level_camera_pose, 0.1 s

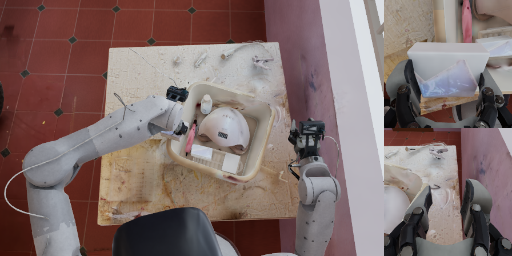R 351 986 403, -2 23 97, 100 0 3, 41. L -71 1040 402, 7 98 19, 93 0 -35, 81. Camera 1206, -1 93 36, 100 1 0
R588747351498523597600500503041 L482760351507598519593500465081

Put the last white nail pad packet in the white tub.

R588747351498523597600500503040 L489760348508598519594499465065
